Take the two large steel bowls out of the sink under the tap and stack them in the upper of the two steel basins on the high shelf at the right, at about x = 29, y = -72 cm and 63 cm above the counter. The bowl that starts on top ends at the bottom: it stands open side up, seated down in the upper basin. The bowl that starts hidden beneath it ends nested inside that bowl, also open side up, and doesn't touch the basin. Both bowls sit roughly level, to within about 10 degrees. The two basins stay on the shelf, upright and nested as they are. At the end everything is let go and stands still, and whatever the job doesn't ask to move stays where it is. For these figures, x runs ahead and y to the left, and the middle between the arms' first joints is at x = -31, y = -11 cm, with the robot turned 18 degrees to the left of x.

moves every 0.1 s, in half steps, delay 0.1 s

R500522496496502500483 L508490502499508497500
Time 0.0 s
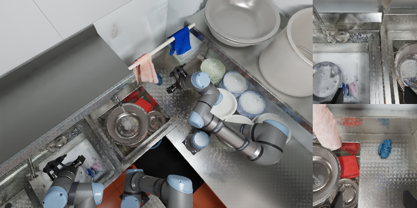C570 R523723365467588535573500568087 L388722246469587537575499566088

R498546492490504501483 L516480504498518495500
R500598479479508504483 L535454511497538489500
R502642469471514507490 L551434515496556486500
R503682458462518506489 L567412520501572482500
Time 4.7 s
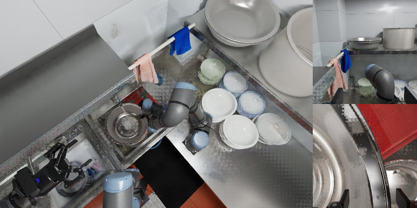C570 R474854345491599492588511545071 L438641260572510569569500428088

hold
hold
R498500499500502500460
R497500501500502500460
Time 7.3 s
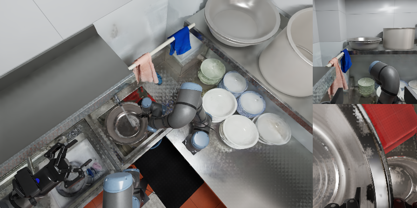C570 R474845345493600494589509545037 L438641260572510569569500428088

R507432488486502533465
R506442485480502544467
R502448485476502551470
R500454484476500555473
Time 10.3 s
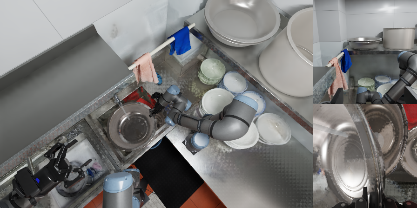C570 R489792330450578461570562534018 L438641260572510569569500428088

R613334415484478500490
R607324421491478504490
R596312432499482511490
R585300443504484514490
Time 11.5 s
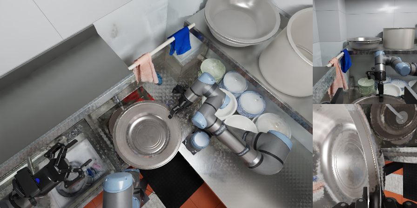C570 R520721311446572457557569543018 L438641260572510569569500428088

R562268487505528512490
R560270492503532511490
R553272500501536510490
R547276506500538512490
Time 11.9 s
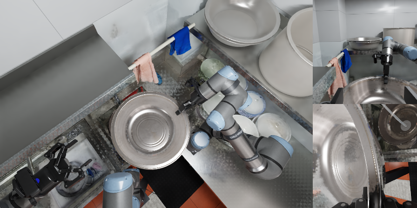C570 R527694309438570465558571539018 L438641260572510569569500428088

R543280517499542511490
R539284524499546511490
R537294540500550509490
R536302550499556506490
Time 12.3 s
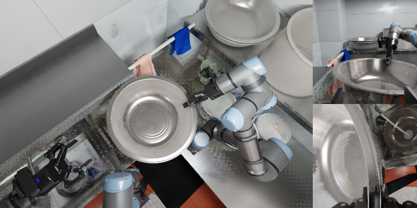C570 R532667311430567476561574528018 L438641260572510569569500428088

R536320566499560502490
R535334580498564499490
R537356592498568496490
R540372603496572495490
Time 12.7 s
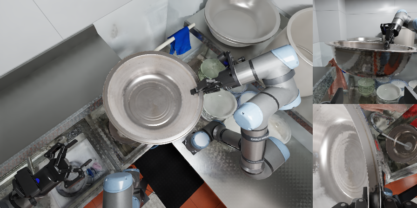C570 R537645319425566493565575512018 L438641260572510569569500428088

R545392611494574494490
R549408617494576494490
R553424617494576494490
R557434618496576495490
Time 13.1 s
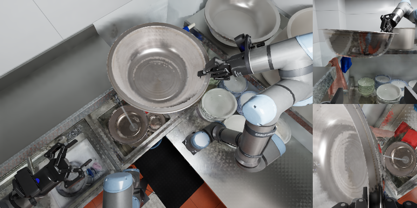C570 R541632332428568514568573490018 L438641260572510569569500428088

R565444617496576495490
R570452616498576496490
R579458612499576497490
R586462608502576497490
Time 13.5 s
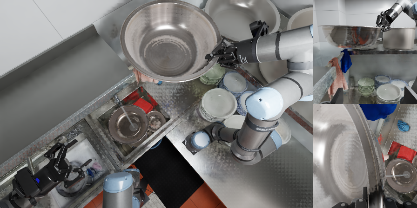C570 R549625346438570534563571468018 L438641260572510569569500428088

R595464600504576498490
R602464592505576498490
R608466584507576499490
R615466577508576498490
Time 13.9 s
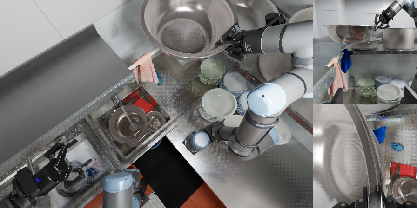C570 R560621359453571552551570450018 L438641260572510569569500428088

R618470572510576499490
R620472568510576499490
R616478571509580500490
R615482572509582500490
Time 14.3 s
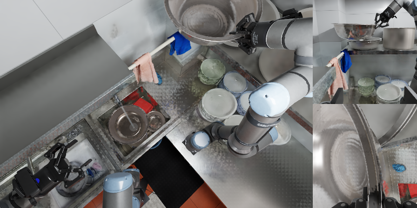C570 R573618368473570566534572439018 L438641260572510569569500428088

R600494587508588502490
R588506600508592502490
R558528616506596506490
R534544630505598507490
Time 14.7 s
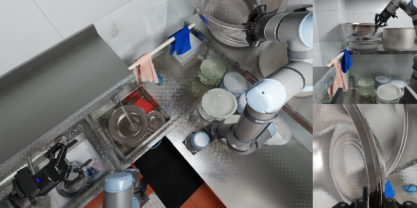C570 R586618378498568573510573432018 L438641260572510569569500428088

R510558625502590508490
R495564619502580508490
R488558594502564508490
R487550575503550506490
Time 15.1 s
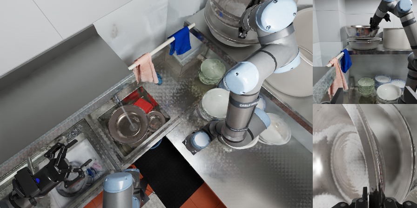C570 R588624393523568569481573434018 L438641260572510569569500428088

R490534550502532504490
R494520531502520504490
R497510517502510501490
R500500500500500500490
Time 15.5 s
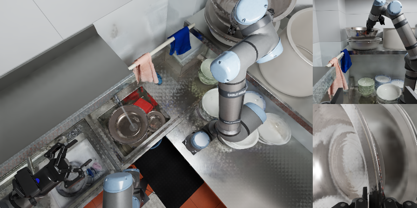C570 R586629400531569565469573438019 L438641260572510569569500428088

R500500500500500500490
R498500499
R498500496
hold
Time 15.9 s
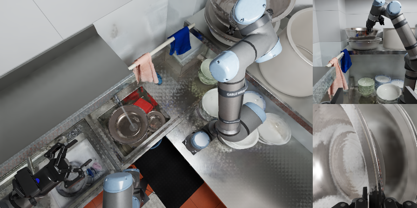C570 R586630400532569565469572438018 L438641260572510569569500428088

hold
hold
R501496498
R503496499
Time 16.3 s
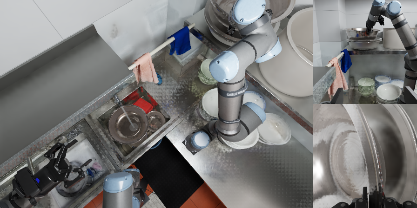C570 R586630400531569565469572438018 L438641260572510569569500428088

R503496499
R503496499
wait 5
R502508492498500499490
R504514481497500498490
R504526472494500499490
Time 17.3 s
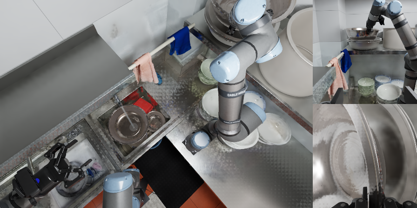C570 R586630400532569565469573439018 L438641260572510569569500428088

R504538465491500500490
R504544468491500500490
R501548473490500501490
R501544482492500502490
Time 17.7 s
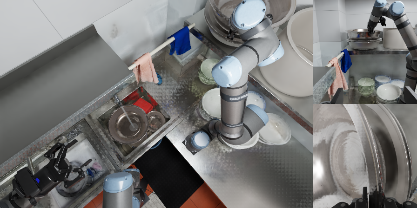C570 R587633396532570563469571437018 L438641260572510569569500428088

R500540488492500502490
R498534495494500503490
R499530497494500503490
R500522500
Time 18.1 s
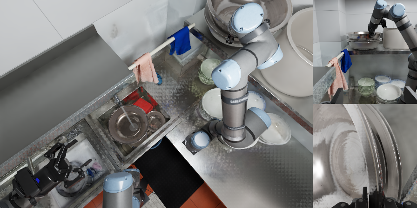C570 R587638394532573561469569435018 L438641260572510569569500428088

R500516500
R500510500
R499506502
R497506501
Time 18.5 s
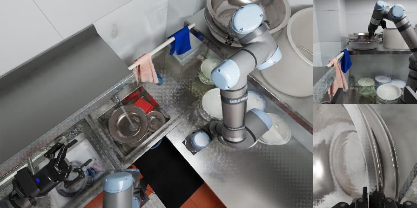C570 R587639394531574560468568434018 L438641260572510569569500428088

R497504501
R497504501
hold
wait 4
R497486494502498504530
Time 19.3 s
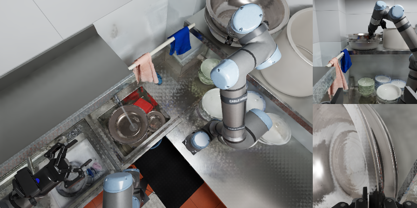C570 R587640394531574560468567433018 L438641260572510569569500428088

R493472489503494506530
R487456479506490510530
R480446470508486514530
R464444443508480518529
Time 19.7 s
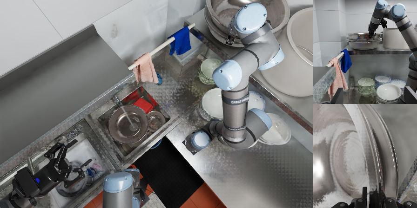C570 R586637393528574561468567434028 L438641260572510569569500428088

R448446418506474522513
R424506406488466516500
R407566401471458511500
R396630411455450507500
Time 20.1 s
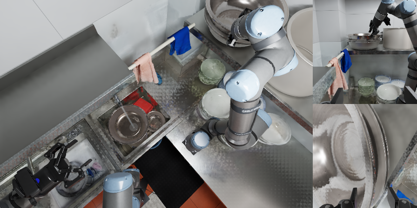C570 R580632385516575565469566431048 L438641260572510569569500428088

R389674421444444501500
R388700430440440500500
R387712436442436501500
R389718440445434503500
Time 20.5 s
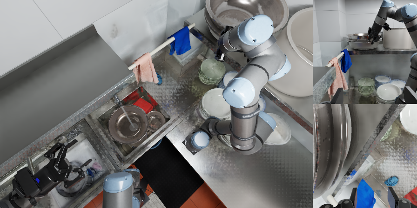C570 R567651375502587549486549414049 L438641260572510569569500428088

R391720441449432505500
R394722444452430507500
R396724444456430509500
R400726446461428512500
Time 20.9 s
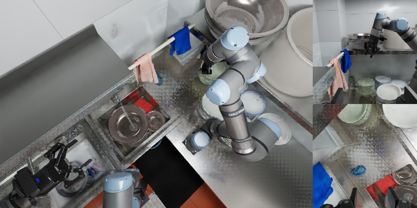C570 R554677368490595528511529405049 L438641260572510569569500428088

R403728447463428516500
R407730449466430520500
R410732451468430523500
R416732454470432529500
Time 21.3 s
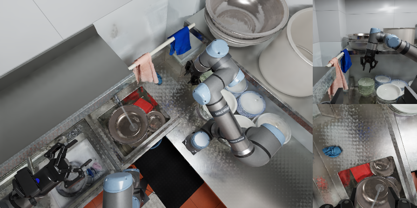C570 R542704362479597508538515409049 L438641260572510569569500428088

R417734455472432533500
R422734458476434539500
R423734461478434543500
R425736462480434544500
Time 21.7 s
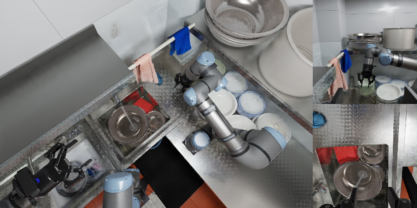C570 R531732357467594488561512422049 L438641260572510569569500428088

R427736463483434546500
R422734467486430545500
R420732471489426547500
R408728480494418543500
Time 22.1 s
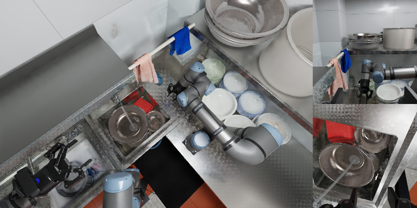C570 R522761354456585471578520441049 L438641260572510569569500428088

R398722486499412538500
R382714497506406531500
R371710505510402527500
R360702515516398521500
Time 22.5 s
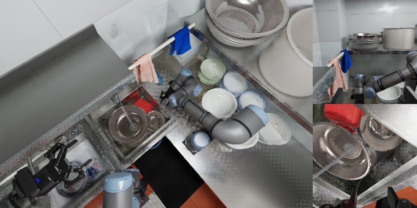C570 R509787353457578454590533471049 L438641260572510569569500428088

R350696525520396518500
R343690530523394516500
R336686534524394514500
R342674535525400512500
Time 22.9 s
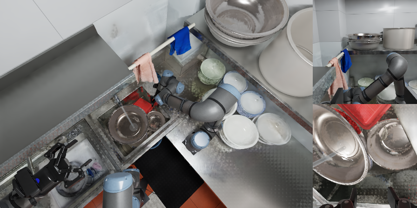C570 R492810356473579445590541514049 L438641260572510569569500428088

R348662533524406511500
R374634527520422509500
R398608522516438509500
R432574514510458506500
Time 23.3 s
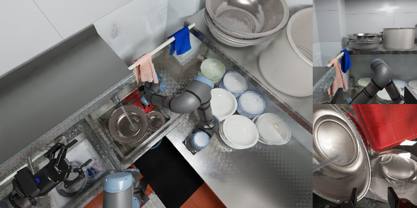C570 R474830360490584446575542551049 L438641260572510569569500428088

R459546507505474503500
R477526503502486501500
R490512501500492500500
R496506500
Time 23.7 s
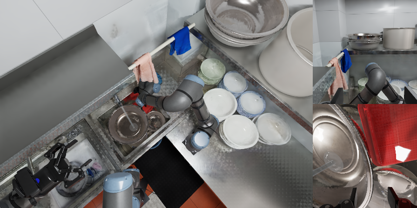C570 R468836361496585448567541562049 L438641260572510569569500428088

R498504499
hold
hold
hold
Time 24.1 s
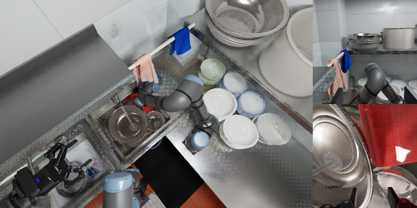C570 R467837362497585448566541563049 L438641260572510569569500428088

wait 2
R496514491
R494530483
R490556465495502504500
R490578448490502510500
R489580446488502514500
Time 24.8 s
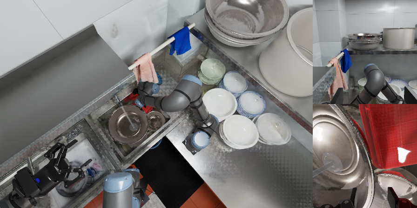C570 R466840360496585447566542563049 L438641260572510569569500428088

R491574447487502515500
R493560455488500514500
R494550462488500514500
R497534473491500508500
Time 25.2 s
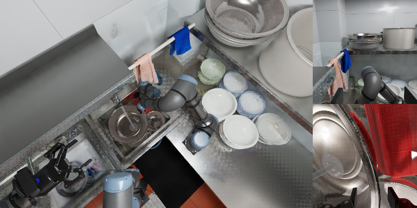C570 R465849353491582443564549560049 L438641260572510569569500428088

R498522483494500506500
R499512490
R500506496
R501504498
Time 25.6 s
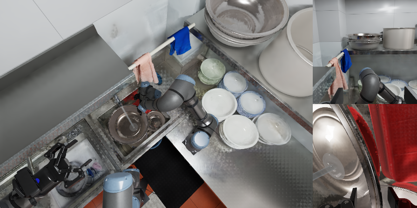C570 R465852351489580440562552558049 L438641260572510569569500428088

R501502498
hold
hold
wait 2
R500500500500500500460
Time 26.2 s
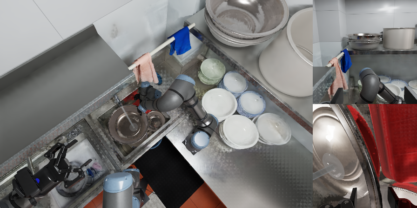C570 R465853351488579440562553558049 L438641260572510569569500428088

R500500500500500500460
R500500500500500500460
hold
R500500500500500500460
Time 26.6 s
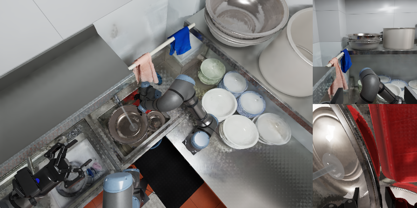C570 R465853351488579440562553558034 L438641260572510569569500428088

R500500500500500500475
R500500500500500500486
R500500500500500500486
R500500500500500500486
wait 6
R500492500
R500486500
R500470500499500502490
R500454500496500502490
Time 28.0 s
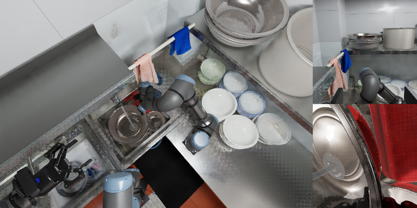C570 R465852350488579440562553558014 L438641260572510569569500428088

R504430498495500504490
R506410494494500506490
R512396486497502505490
R519388479497506505490
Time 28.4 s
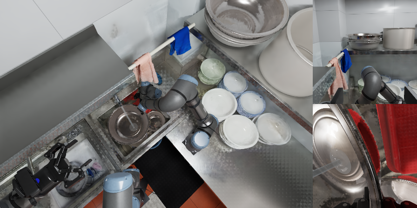C570 R465846350488578439561554557014 L438641260572510569569500428088

R523388472498512503490
R526388466499516502490
R525402468499518502490
R521416471499518502490
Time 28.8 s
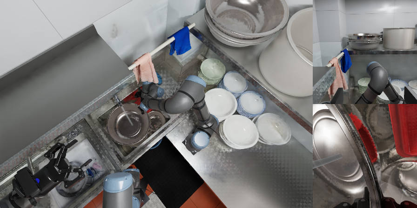C570 R468833347485578439563555555014 L438641260572510569569500428088

R515442478499514502490
R508462486499510502490
R502478492
R500486496
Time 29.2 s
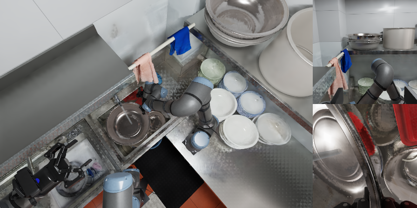C570 R470825344481577440566556551014 L438641260572510569569500428088

R498490499
R498494499
R497496501
hold
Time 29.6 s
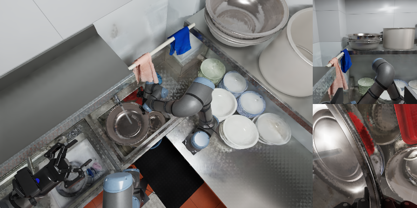C570 R471824344480577440566556550014 L438641260572510569569500428088

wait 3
R503486499
R507472495
R522442485498500499490
R535416474495500497490
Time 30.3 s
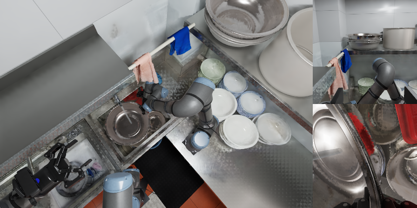C570 R471822344480577440566556550014 L438641260572510569569500428088

R571394453490504494490
R600380433482506492490
R632374414475508491490
R654372399471510490490
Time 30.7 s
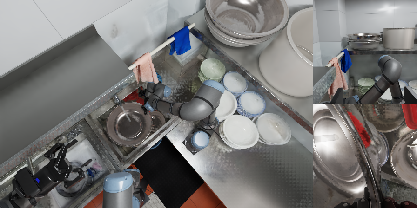C570 R477811339480575437568557547014 L438641260572510569569500428088

R660364393474508492490
R662358389478508494490
R651346395487506499490
R644334400492504502490
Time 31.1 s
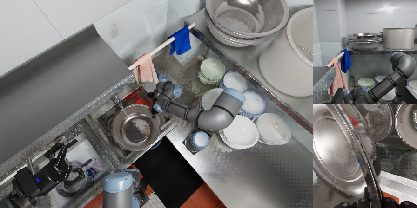C570 R496794327480569430571559538014 L438641260572510569569500428088

R626320411502504505490
R614308417507502508490
R599296427511506509490
R588286435513508510490
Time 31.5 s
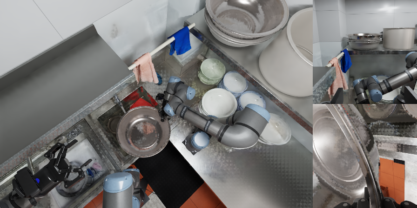C570 R511772316478568430570561537014 L438641260572510569569500428088

R580278444516512509490
R575274448516516509490
R572270454515522506490
R573270456515528506490
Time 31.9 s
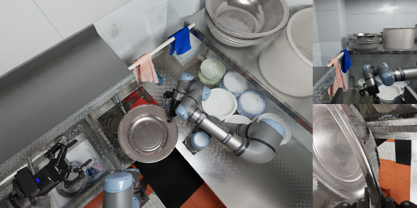C570 R520746309472571435570561537014 L438641260572510569569500428088

R572268463510536506490
R572268467509542505490
R569268472506550506490
R567270476504554505490
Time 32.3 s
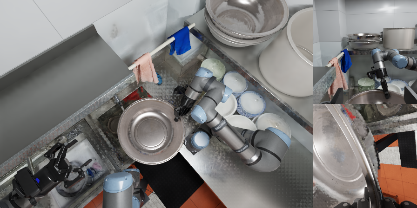C570 R529718305462573443573561530014 L438641260572510569569500428088

R560274483502560505490
R556276490500562504490
R549282503500566504490
R544286511500568504490
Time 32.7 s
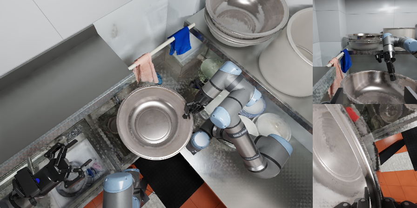C570 R536690303448573455577563513014 L438641260572510569569500428088

R537296528500570504490
R532304541500572504490
R525316558501572503490
R521328572501574503490
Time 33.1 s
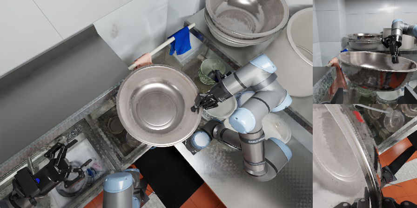C570 R541665306436572472576564491014 L438641260572510569569500428088

R516342589500574500490
R515354603502576501490
R515368616502576501490
R516378626502576501490
